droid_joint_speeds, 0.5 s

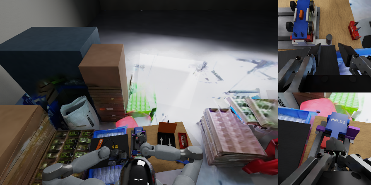R joints -6 55 -56 115 97 -17 67, 495 9 249, 68 21 -71, 30 -95 0, 0. L joints 15 -23 56 -111 -29 13 33, 310 102 144, 3 -64 -77, -100 -4 -1, 40. Camera -68 -8 1436, 71 1 -71, 1 -100 0

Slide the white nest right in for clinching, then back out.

[0.00, 0.00, 0.00, 0.00, 0.00, 0.00, 0.00, 1.00, 0.06, -0.20, 0.04, 0.11, 0.05, 0.05, -0.12, 0.59]
